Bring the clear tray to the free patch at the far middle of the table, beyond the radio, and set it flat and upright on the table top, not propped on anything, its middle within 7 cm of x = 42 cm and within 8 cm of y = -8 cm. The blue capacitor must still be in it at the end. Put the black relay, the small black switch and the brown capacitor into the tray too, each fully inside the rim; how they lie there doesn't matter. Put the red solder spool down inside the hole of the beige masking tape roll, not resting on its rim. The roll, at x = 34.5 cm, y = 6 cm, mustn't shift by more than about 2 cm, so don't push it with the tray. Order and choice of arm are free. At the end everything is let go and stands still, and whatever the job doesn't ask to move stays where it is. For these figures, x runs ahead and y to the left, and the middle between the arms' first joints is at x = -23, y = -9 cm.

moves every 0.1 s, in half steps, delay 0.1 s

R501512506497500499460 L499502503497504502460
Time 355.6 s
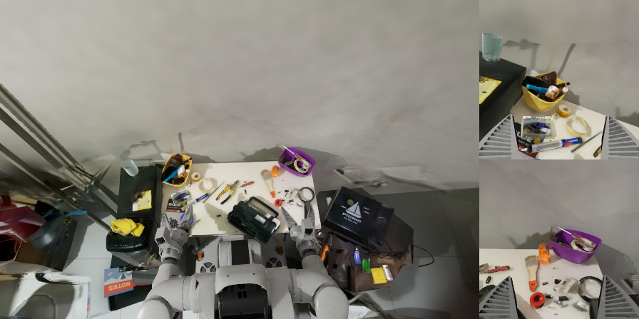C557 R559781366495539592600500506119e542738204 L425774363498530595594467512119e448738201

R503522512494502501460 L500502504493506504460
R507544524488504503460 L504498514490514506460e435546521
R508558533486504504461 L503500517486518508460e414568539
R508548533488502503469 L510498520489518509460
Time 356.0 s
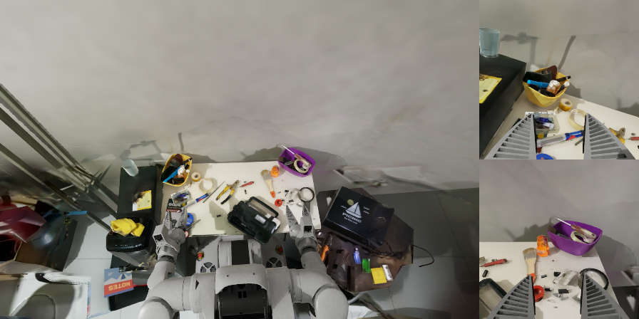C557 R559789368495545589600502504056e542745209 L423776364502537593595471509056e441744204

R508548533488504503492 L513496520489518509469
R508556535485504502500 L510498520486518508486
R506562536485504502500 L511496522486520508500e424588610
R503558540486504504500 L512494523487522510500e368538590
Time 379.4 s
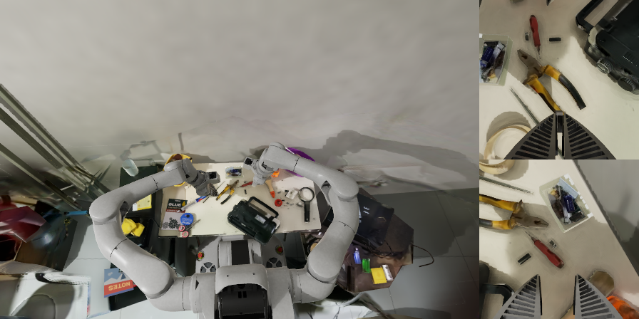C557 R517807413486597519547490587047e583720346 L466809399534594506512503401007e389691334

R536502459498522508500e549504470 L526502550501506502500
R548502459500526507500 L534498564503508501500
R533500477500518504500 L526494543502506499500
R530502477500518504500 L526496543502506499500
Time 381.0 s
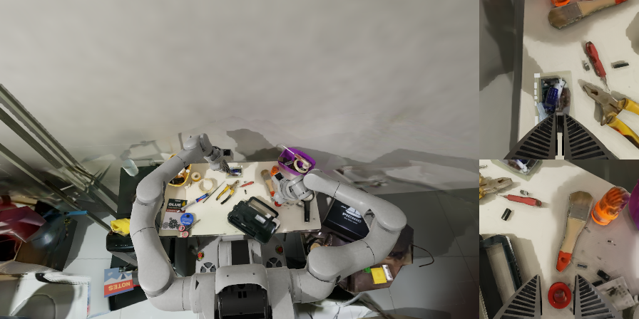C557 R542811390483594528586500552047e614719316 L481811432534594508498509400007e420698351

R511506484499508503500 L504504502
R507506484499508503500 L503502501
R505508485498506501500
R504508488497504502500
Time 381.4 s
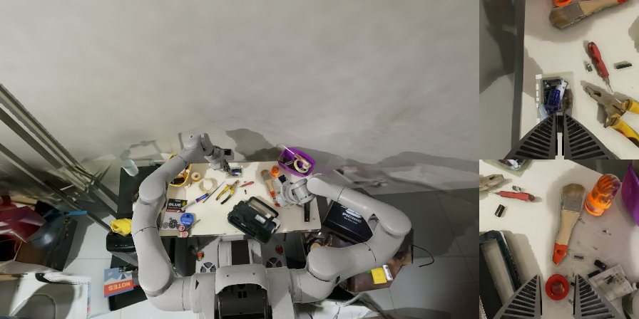C557 R545812388483594529588501547047e615719312 L482811433534594507497509400007e421699351

R504508488498504504500
R504508488499506503500
R504506491
R501504495
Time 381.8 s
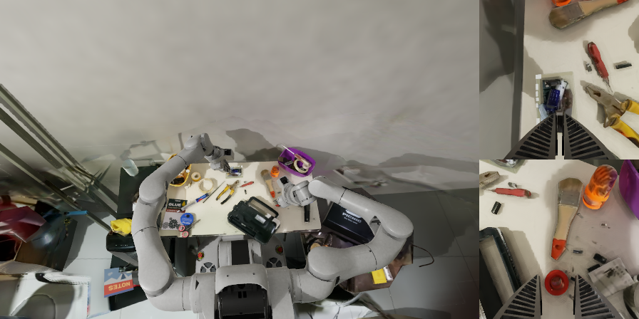C557 R545813387483594529589502545047e616719310 L482811432534594507497509400007e421699351

R500502496
R498502497
R498500497
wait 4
R499510498 L502508499
R499518498 L502516496
R498520501 L502518496
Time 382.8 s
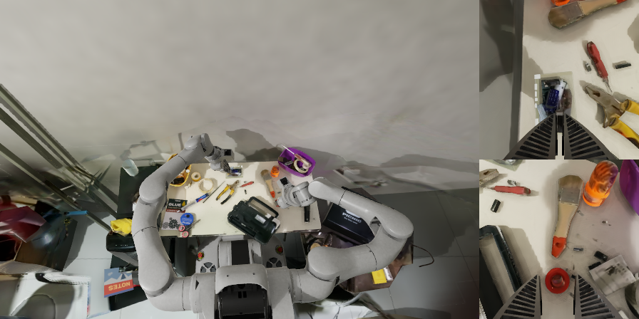C557 R545814386483594529590503545047e616719310 L482812432534594507497508400007e421699351

R498514501 L502514499
R498512501 L502512499
R499510503 L500512500
R499510503 L498512501
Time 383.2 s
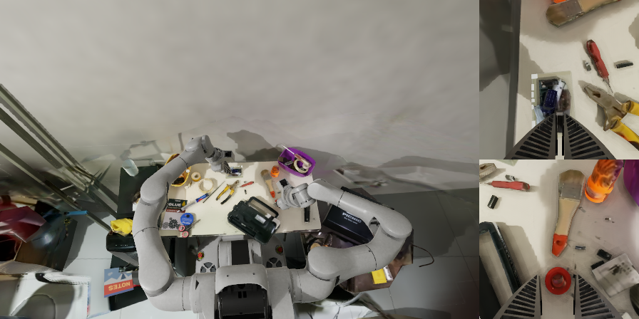C557 R545817386483594529590503544047e616720310 L482815432534594507497508400007e422700351

R499510503 L498512501
R499512503 L498512501
R499508503 L498510501
L498506501
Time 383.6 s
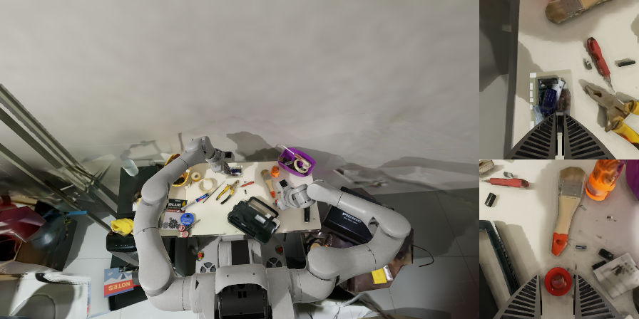C557 R545819386483594529590503544047e616721310 L482817432534594507497508400007e422702351

hold
hold
hold
hold
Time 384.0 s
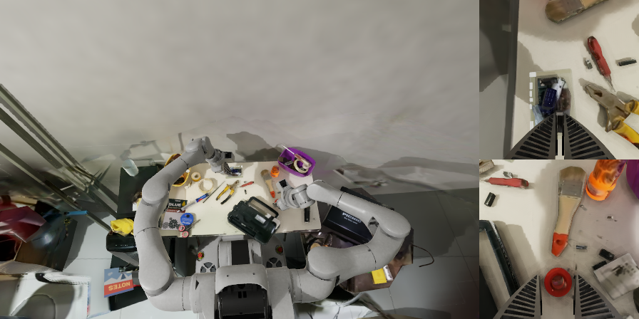C557 R545819386483594529589503545047e616721310 L482817432534594507497508400007e422702352

hold
R500500500500500500483 L500500500500502500507
R500500500500500500483 L500498500500502500507
R500500500500500500492 L499486498500500500505
R500500500500500500495 L496474498
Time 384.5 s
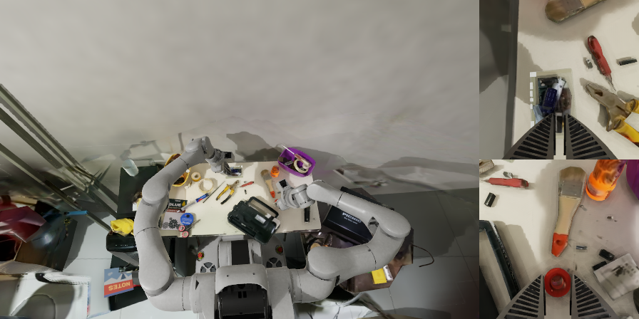C557 R545819386483594529589503545036e616721310 L482816432534594507496509400013e421701351

R500490500500500500495 L476460484
R500478500500500500495 L462454469499496498500
R500474500500500500505 L459460471497494499500
R481466514 L452468468497494499500
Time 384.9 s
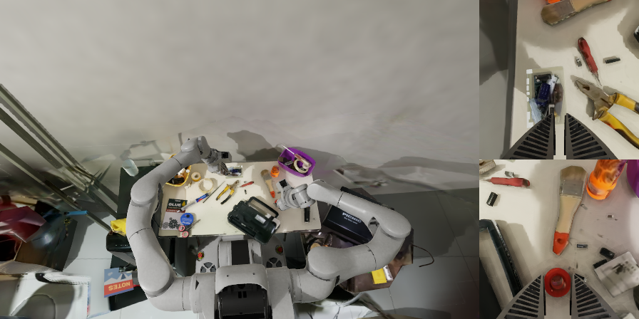C557 R545818385483594528590503544036e616721310 L478810428534594507497508400013e413697349

R462460523500498500500 L449472459
R449454529503496501500 L441474454497494499500
R467468523 L462482472
R458476523503496501500 L462482472497496499500
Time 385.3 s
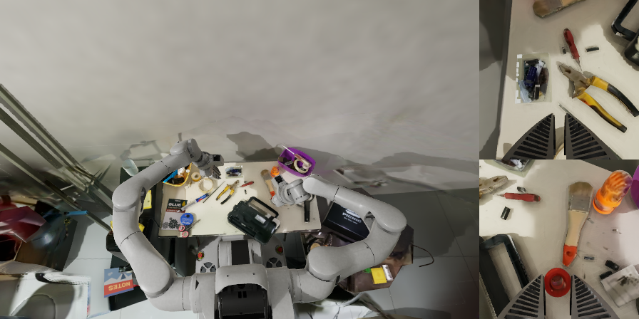C557 R538812388482594528589503546036e612720318 L467805420534594507501507400013e400693343

R443476530 L455480462496496498500
R429472537501496502500 L443478453496494498500
R453480526 L462484469
R451484523502496499500 L462486469497496499500
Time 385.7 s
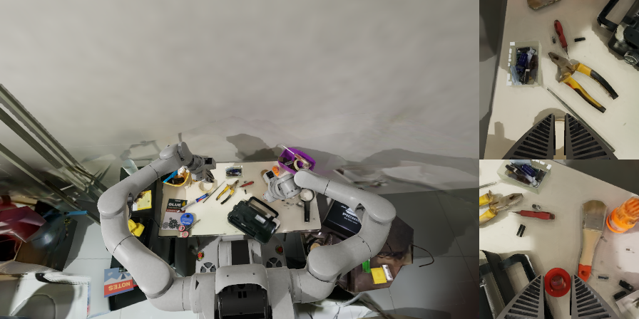C557 R529809393481594528588504547036e607721325 L460803413534594506503505400013e392691337

R440484525 L454484460497496499500
R426484529501496502500e454480559 L443480453497494499500
R451488520e472472538 L462484469
R449478529503496501500 L462486469497496499500
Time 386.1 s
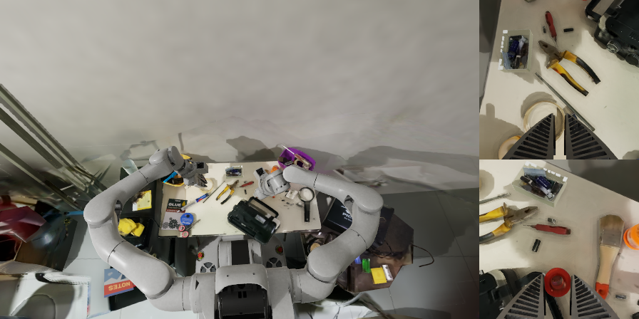C557 R519809396481595527587503549036e600720334 L451800406534594505505504400013e385689330

R439482530 L453484458497496499500
R426488529500496500500 L441482454497494499500
R451492516e466474533 L460486473
R451492516503496501500e465468531 L460488473499496498500
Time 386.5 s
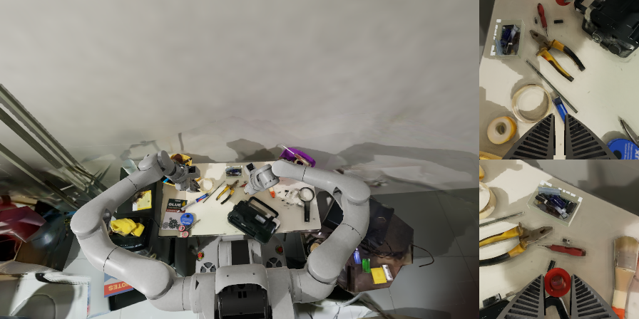C557 R507808401481595526586503551036e591717342 L442798398535594504508502400013e377687320

R437482527 L452486459497496499500
R422484529503496501500 L443484453497494499500
R450492514 L464486473
R450494514e457472526 L463488471
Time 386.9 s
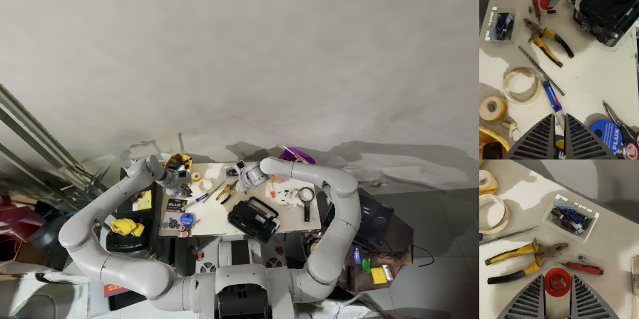C557 R495806405480594527585503552036e582714348 L433796390535594504511500401013e372687311

R440496518500496500500e445468529 L454488460497498499500
R421486527 L443486453497496499500
R447488516 L464488473
R448496511500496500500 L467490473499496498500
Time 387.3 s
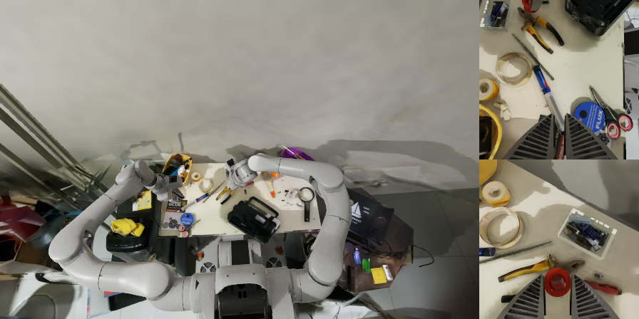C557 R486807408480594527584503554036e573711353 L425794384535594503513499401013e369687303

R437498515e440484518 L459490464
R421498513498494501500e426484517 L461490470497496499500
R449492512 L471478487
R479492504 L483472506507498500500
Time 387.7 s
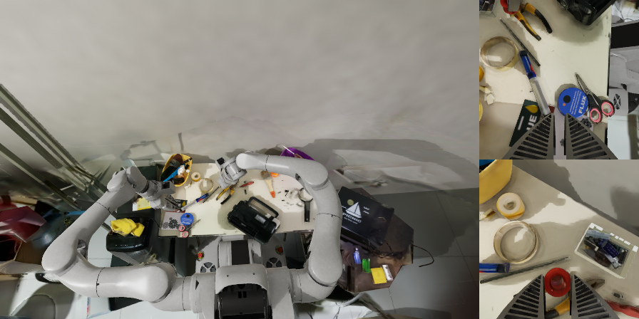C557 R475807411479594526583503555036e562710355 L418796374535594499515493401013e367686296

R466496506 L484460519512498500500e501468478
R439500511500496500500e438494505 L484458524511500498500
R424504509e422498503 L485462521509500499500
R449500505 L490480506
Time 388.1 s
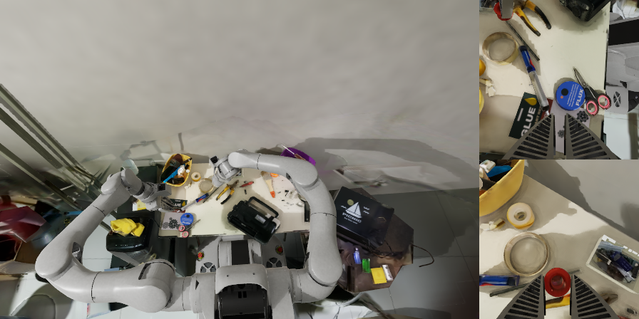C557 R465808414479594526582503557036e552710356 L414794373535594501516495401013e367682293

R454500502 L496482512
R456506501500496500500 L499488510
R455510499 L501496502
R465508500 Le505480504
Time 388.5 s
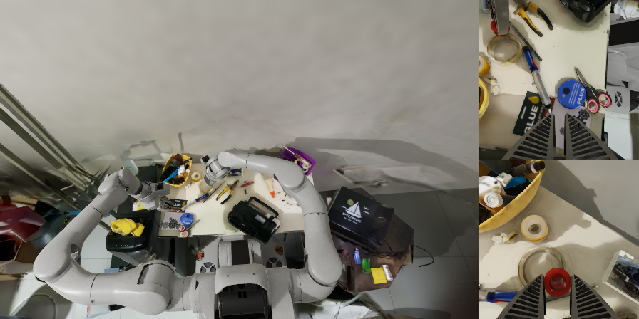C557 R457808415478594526582503558036e543710355 L414792374534594503516497401013e367681292

R473508498 Le506478506
R480506498 L498486513
R489504497
R492504498 L500506493
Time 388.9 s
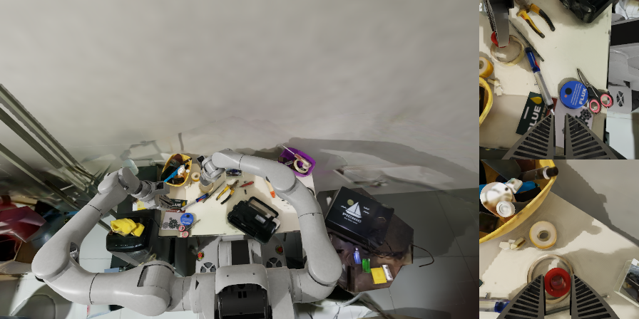C557 R452809416478594526581503558036e537712354 L414791375534594503516498401013e368678293

R492506498 L501504497
R490506499498498501500 Le506480506
R490506499 Le506482506
R493506500 L496494505
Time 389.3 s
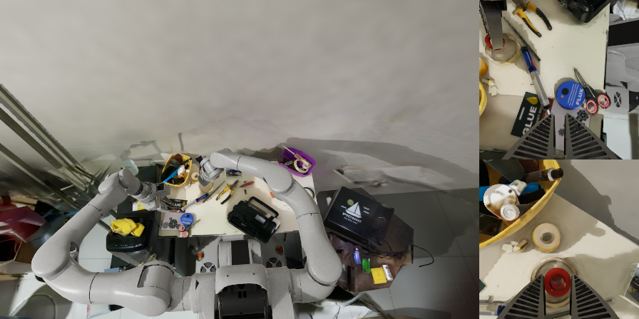C557 R450810416477594526581504559036e534713354 L414792374535594502516497401013e368678293

R492506498
R495504499
R498502497
Le505488504
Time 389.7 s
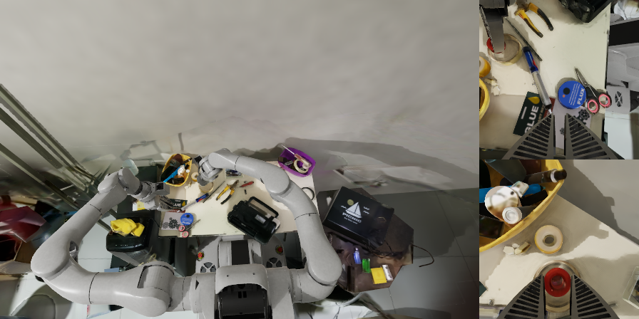C557 R449811416477594525581504559036e532713353 L414792374534594503515497401013e369677293

Le504490502
L499496503
hold
hold
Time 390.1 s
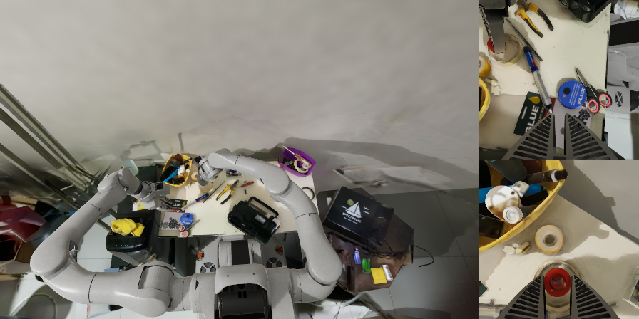C557 R449811416477594525581504559036e532713353 L414792374535594503516497401013e369676294

hold
hold
hold
hold
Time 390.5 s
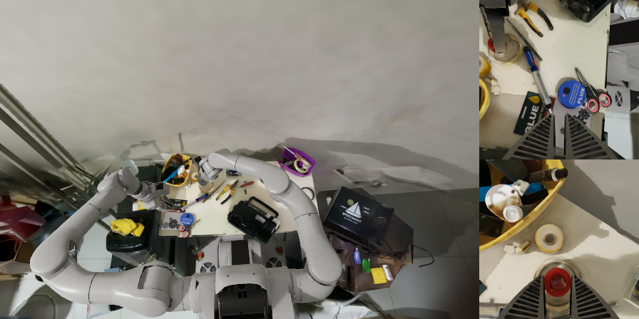C557 R449811416477594525581504559036e532714353 L414792374534594503516497401013e369676294

R500508500
R502518499
R502524499
R498520501
R497516502
